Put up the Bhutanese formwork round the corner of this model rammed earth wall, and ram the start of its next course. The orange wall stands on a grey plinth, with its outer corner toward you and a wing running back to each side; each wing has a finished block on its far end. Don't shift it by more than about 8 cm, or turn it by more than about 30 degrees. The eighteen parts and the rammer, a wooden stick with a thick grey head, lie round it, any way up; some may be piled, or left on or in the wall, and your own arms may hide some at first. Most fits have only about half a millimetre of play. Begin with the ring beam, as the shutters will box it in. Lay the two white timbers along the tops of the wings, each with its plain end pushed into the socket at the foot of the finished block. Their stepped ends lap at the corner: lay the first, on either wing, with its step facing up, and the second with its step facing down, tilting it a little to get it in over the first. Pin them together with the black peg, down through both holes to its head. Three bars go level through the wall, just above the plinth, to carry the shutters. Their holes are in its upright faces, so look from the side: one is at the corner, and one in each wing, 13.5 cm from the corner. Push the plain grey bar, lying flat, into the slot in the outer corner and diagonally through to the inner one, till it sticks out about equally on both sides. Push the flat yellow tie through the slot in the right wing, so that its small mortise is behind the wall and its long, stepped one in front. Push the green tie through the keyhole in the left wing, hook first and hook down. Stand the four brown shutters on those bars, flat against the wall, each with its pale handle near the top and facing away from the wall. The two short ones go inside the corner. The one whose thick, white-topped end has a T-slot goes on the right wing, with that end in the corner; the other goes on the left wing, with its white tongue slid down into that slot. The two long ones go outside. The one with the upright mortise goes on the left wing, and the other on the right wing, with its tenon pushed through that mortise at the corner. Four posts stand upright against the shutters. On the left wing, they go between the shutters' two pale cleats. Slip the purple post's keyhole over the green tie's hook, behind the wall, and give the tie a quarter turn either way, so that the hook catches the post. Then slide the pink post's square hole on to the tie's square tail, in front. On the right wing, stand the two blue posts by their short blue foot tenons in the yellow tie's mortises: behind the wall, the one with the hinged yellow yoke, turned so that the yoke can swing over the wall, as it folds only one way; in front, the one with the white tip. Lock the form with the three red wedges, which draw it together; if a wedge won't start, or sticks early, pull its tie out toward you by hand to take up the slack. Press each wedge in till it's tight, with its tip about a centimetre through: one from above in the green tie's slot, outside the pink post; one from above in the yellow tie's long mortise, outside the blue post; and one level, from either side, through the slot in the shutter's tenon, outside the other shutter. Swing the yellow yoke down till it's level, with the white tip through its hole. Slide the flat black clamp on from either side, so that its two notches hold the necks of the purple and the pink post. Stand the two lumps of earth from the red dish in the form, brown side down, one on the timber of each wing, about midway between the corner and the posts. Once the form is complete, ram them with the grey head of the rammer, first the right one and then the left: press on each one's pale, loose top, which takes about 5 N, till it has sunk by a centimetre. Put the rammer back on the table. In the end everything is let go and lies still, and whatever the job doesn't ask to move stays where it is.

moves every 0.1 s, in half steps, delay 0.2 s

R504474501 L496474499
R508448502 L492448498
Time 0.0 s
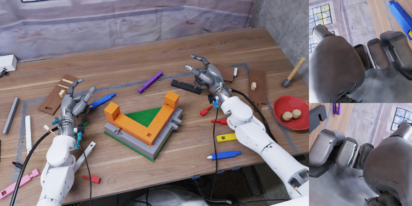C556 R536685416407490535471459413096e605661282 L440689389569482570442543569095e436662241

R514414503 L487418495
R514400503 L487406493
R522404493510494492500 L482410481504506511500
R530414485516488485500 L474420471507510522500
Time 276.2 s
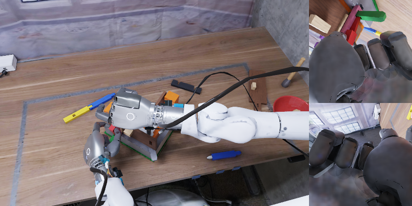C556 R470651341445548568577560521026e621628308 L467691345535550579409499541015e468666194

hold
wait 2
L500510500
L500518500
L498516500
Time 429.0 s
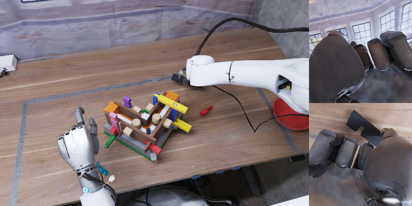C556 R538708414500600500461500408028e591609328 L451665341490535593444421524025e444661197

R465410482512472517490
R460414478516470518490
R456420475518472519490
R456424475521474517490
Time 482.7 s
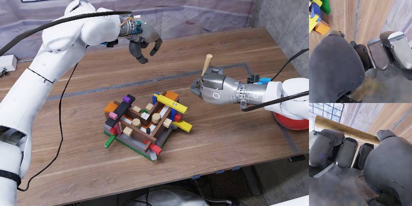C556 R540658372482540590598512514014e647623270 L498646387503600507551493586023e426616287

R440496476502484500490
R427494469502482500490
R451496480502488499490
R451500480502486499490
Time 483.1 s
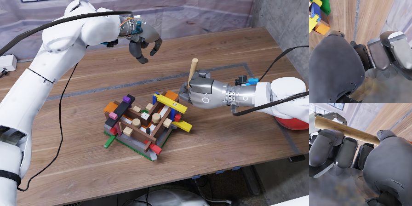C556 R529658367473540588596511525014e645626275 L498646387503600507551493586023e426616287

R441504478502484499490e473530529
R429508469502480500490e468536533
R451502480501488502490
R460508485500490500490
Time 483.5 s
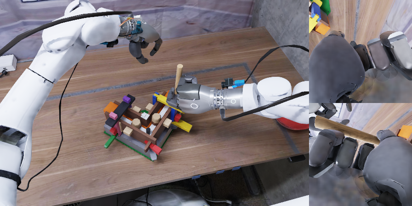C556 R518659363464539585593510535014e641629281 L498646387503600507551493586023e426616287

R462514485500490498490
R460516485500490500490
R470514489502492500490
R479510493
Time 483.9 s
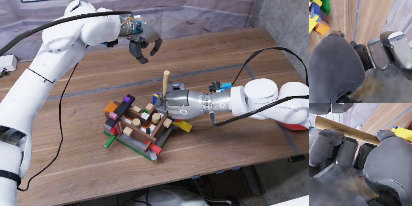C556 R510661359458539582590510542014e637633285 L498646387503600507551493586023e426616287

R486512497500498500490
R492514500
R494516501500498500490
R494512501
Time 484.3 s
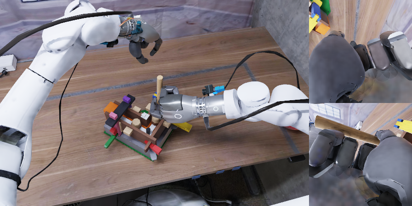C556 R506663357455538581589509545014e634635286 L498646387503600507551493586023e426616287

R494512501
R494512501500498500490
R494510499
R498504501
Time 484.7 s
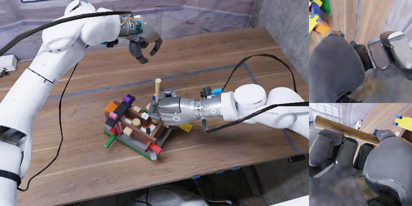C556 R505666357454538580588509546014e634636286 L498646387503600507551493586023e426616287

hold
R499500504
R499500504
hold
hold
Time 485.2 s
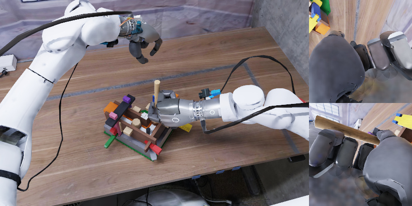C556 R504667356454538580588509547014e633637286 L498646387503600507551493586023e426616287

hold
R500510502
R498520501500496500490
R498530500
R500530500
R503524497
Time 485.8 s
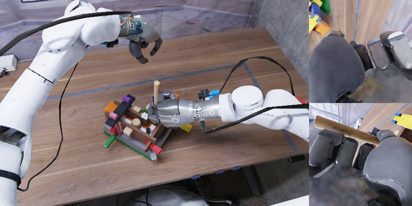C556 R504669357453538580587509548014e633637286 L498646387503600507551493586023e426616287

R503520495
R503518497
R505520497
R507524497
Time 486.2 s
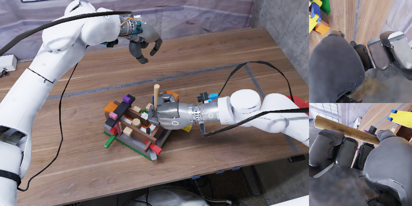C556 R504673357452537579587509548014e633638285 L498646387503600507551493586023e426616287

R507528496
R507528497
R507528497
R507526497
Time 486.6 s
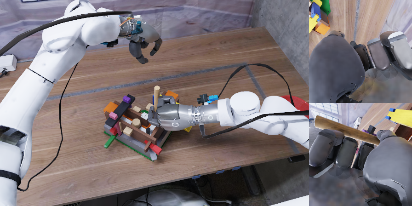C556 R504675357452537579587510548014e633639284 L498646387503600507551493586023e426616287

R509528498
R509526496
R508526494495502495490
R508526494495502495490
